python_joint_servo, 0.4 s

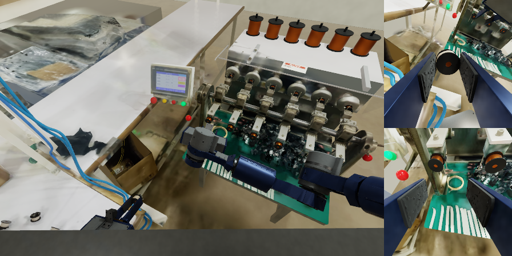R joints -50 105 26 -65 -25 85 86, 611 -64 247, 79 -21 -57, -33 -94 -11, 52. L joints -26 -91 122 -130 29 4 -19, 330 204 218, 85 -39 -36, -27 -90 34, 30. Torso joints 646. Base. Camera 119 -2 849, 65 1 -76, 0 -100 -2
right.servo_j([-0.876, 1.839, 0.458, -1.130, -0.432, 1.477, 1.505])
right.gripper.move(0.052)
left.servo_j([-0.449, -1.595, 2.138, -2.275, 0.499, 0.072, -0.325])
left.gripper.move(0.030)
torso.move(0.646)
base.move(0.000, 0.000, 0.000)

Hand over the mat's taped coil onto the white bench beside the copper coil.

right.servo_j([-0.832, 1.947, 0.427, -0.887, -0.552, 1.381, 1.503])
left.servo_j([-0.287, -1.799, 1.855, -2.123, 0.558, -0.298, -0.154])
left.gripper.move(0.017)
base.move(0.000, 0.000, 0.001)
